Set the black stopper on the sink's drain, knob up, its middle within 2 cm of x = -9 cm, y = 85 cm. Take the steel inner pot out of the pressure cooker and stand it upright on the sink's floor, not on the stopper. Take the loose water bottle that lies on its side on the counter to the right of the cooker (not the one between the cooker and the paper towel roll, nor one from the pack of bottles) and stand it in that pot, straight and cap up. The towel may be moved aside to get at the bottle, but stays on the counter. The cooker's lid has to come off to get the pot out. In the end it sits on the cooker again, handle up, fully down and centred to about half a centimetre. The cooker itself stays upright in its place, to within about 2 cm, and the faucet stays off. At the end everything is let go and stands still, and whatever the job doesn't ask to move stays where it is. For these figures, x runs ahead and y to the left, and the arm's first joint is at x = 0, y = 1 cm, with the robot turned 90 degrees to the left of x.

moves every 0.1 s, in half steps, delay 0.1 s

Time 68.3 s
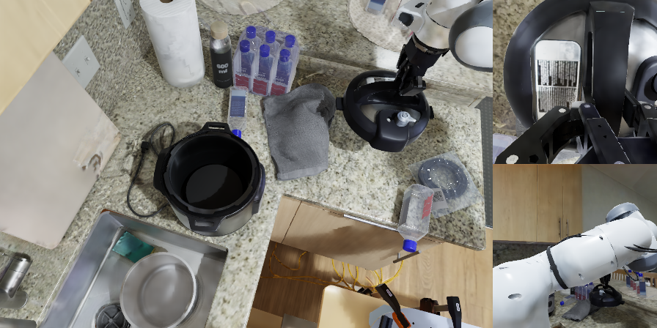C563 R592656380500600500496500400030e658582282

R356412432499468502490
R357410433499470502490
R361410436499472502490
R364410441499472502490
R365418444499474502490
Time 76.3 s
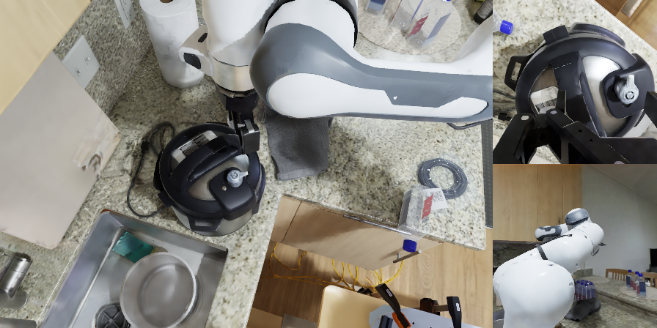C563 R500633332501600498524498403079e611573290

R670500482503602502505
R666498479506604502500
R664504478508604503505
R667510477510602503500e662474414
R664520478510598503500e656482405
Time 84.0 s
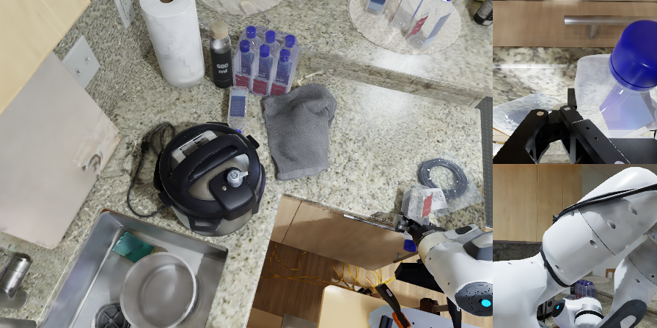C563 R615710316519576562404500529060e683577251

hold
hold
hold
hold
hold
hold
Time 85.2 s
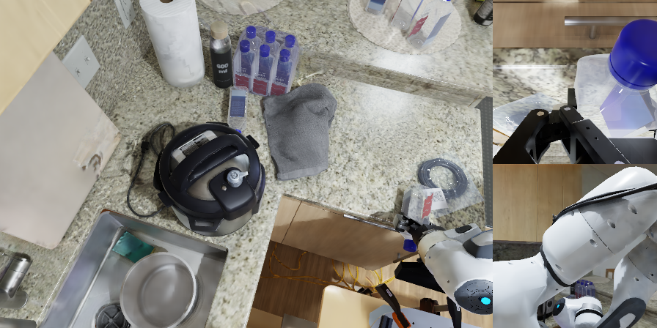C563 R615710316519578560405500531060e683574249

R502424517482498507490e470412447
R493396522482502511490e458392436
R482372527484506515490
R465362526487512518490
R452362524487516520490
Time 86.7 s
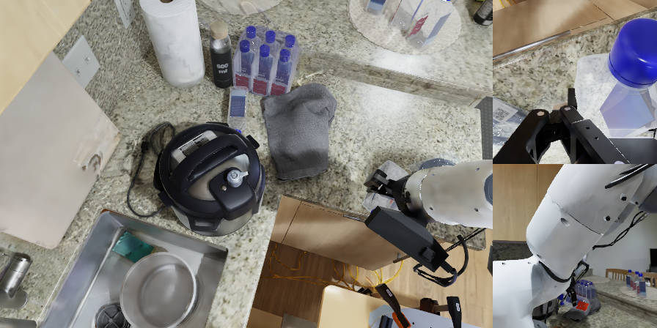C563 R572663312499595532417481553059e668551241

R362422471511500488490
R362420474511500488490
R376426479512500487490
R389434485514502488490
R421448496514502488490e414464518
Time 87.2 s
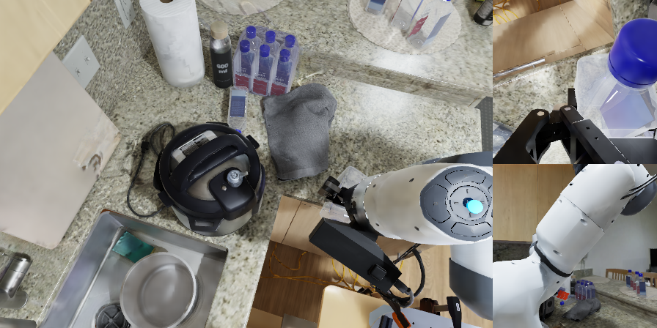C563 R546651303499595530417482553059e655547252

R446460502514502488490e433472510
R474472511513502490490
R492478514512502491490
R502484514510502490490
R506486512510502490490
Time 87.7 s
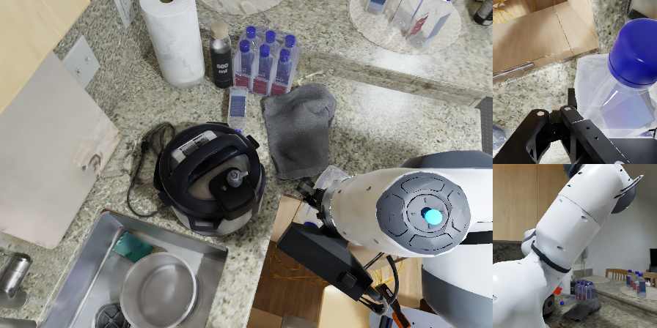C563 R536647301500595532417482553059e646543254

R504486511509502492490
R503486510509500492490
R500486510510500493490
R497488508509500494490
R498492506507500498490
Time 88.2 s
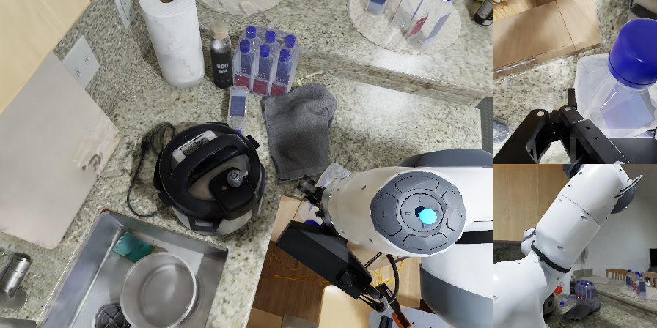C563 R537646302503594534417484553059e645543254

R499496504
R501500506
R504500505
R503502502
hold
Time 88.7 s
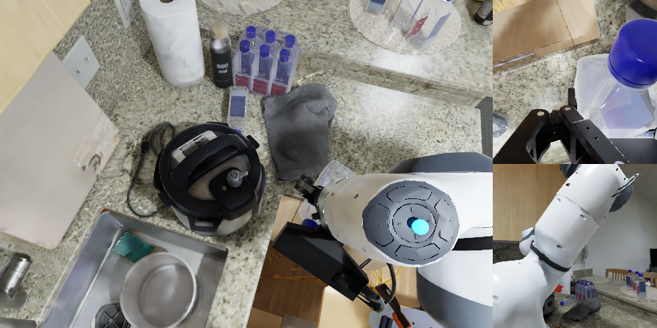C563 R536645303504593536416483552059e644542254

hold
hold
hold
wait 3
R500502497
R500502497
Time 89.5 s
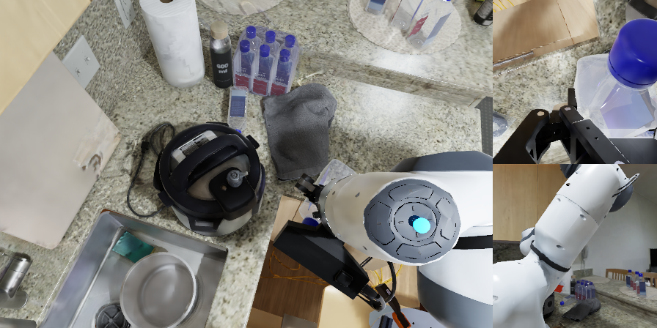C563 R537645303504593536417483553059e644542254

hold
hold
hold
hold
hold
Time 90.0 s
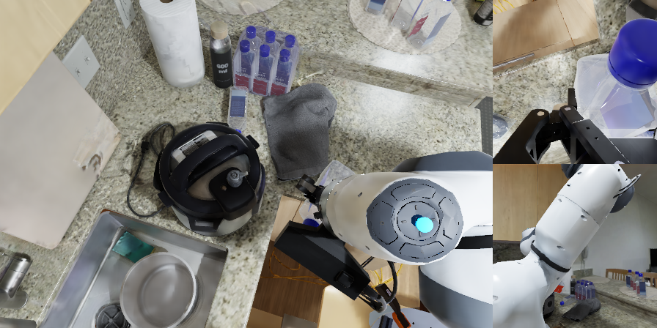C563 R537645303503593536417483553059e645543254

R498500499e496498499
R492502494497498500490e496500502
R486506485492498501490e492500507
R476508475485496504490e489502512
R464512461478494506490e484504518
R451512448471492508490e479506524
R439510442466492509490e473506530
R428508436462492511490e468508533
R419504432458492513490e462508537
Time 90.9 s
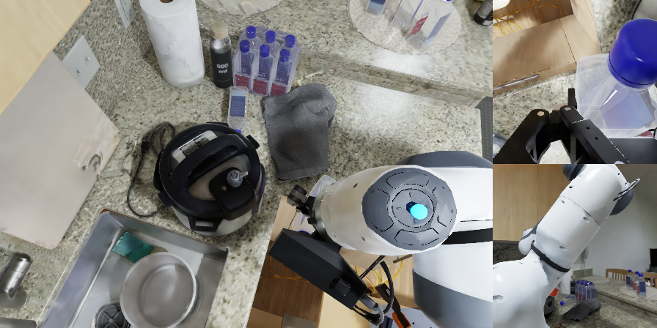C563 R531648294499598521416487553059e643544258

R412500427454492515490e460510537
R406496422451492518490e456510539
R400492420449492522490e453512540
R393488420448492523490e449514542
R387482421446494525490e443516543
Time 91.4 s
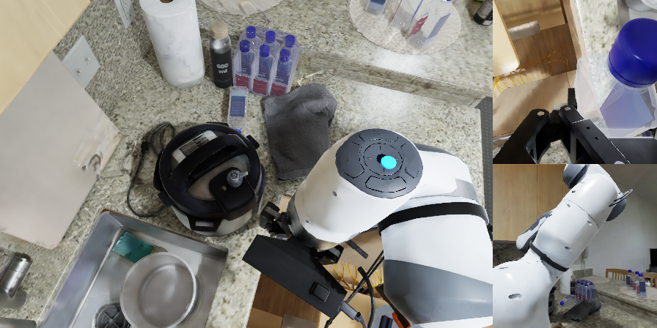C563 R516649280488599492415493552059e636546264

R380478423446496525490e438518543
R375472427447500528490e433520543
R371470431447502528490e430520540
R370470440448506529490e427522538
R368470449448508529490e422522534
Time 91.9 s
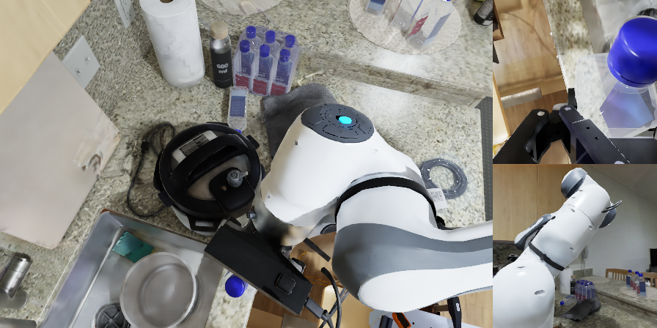C563 R496646266473588462415497553059e625549271

R366472459451512528490e419524532
R364476468454516528490e415524527
R364482478458520526490e412524521
R368490486461524526490e410524517
R371498496465526524490e409524512
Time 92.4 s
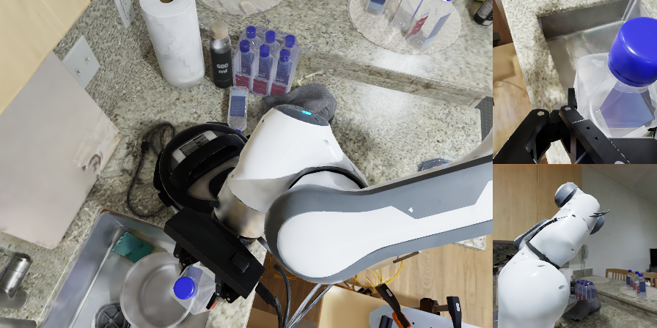C563 R477645261457571444420498560059e613553276

R375508504470530520490e406524505
R379516512474532515490e404524501
R385524517478534513490e405524494
R393532520482534511490e406524489
R400540523486534509490e408522483
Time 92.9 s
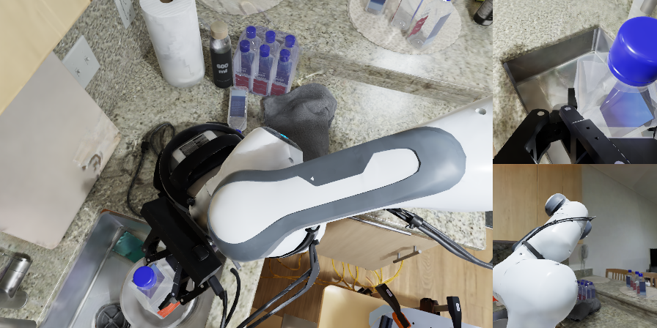C563 R457650262439556444433502574059e598557277

R409546525489534504490e410522477
R418548526493536502490e412520471
R426550525496536499490e415518467
R435550524498534499490e419516462
R443550520502532497490e421514459
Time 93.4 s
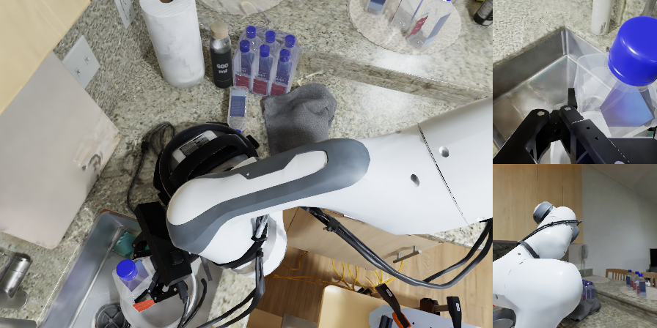C563 R445663266428553455450505586059e582562274

R450548520504530495490e426512455
R455544516505530494490e432512454
R462538514505528494490e438510453
R467534510508526493490e443508453
R472528507508524493490e446508452
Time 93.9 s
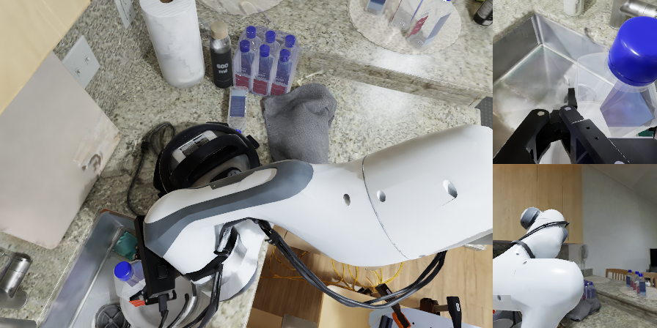C563 R440676268425558469466505594059e570565268

R475524504508522493490e450506453
R477518500508520493490e456506455
R480512500508518493490e461504456
R481508498506518495490e466502459
R483502500506516495490e472502461
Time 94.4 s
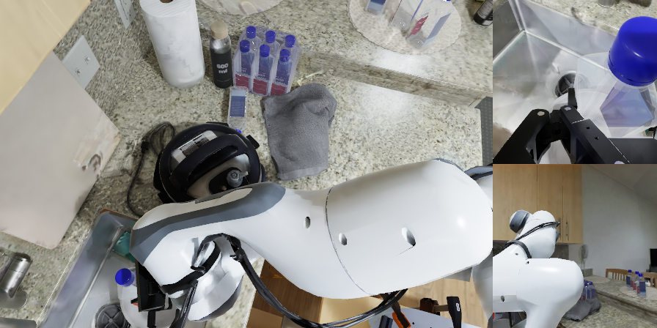C563 R439685267426565481477503597059e562568261

R483498500505514496490e475500466
R484494501506512499490e480498470
R484488501504510501490e485498474
R486484502504508501490e490496480
R486480505502506501490e494494485
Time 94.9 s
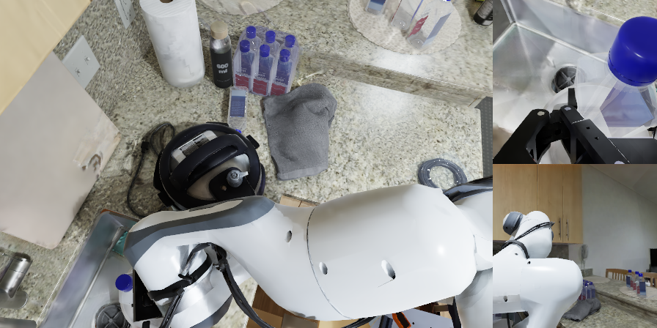C563 R439688266427567485481501598059e558569257

R486478505502506501490
R486478505500506503490
R486476505
R489478502
R493480500
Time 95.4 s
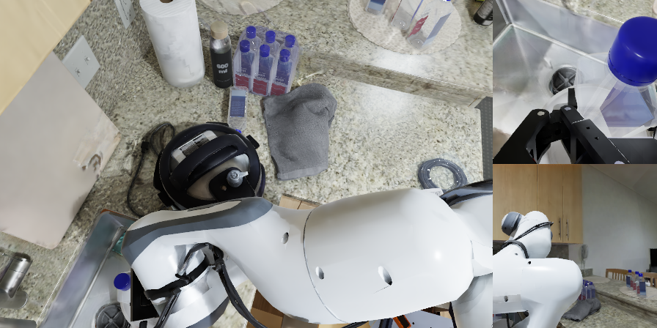C563 R438688266427567487483501599059e557569256

R498486499
R504490501
R506494502
R507498500
R508500499
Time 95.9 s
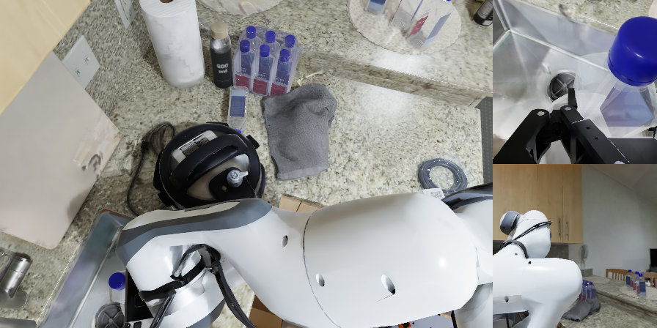C563 R436686267426567488484500599059e557568255

R508502496
R506502495
R504500495
hold
hold
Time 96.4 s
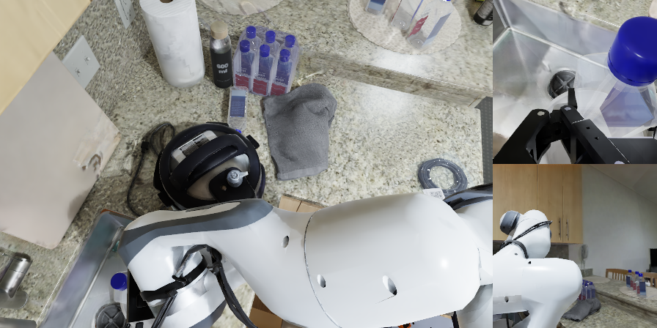C563 R437686266427567488484500599059e557568255

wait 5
R501506498498498499490e501504506
R508524496499496494490e498514513
R517546490499494492490e496528525
R526572485498492486490e497544540
R532594481495490484490e497564555
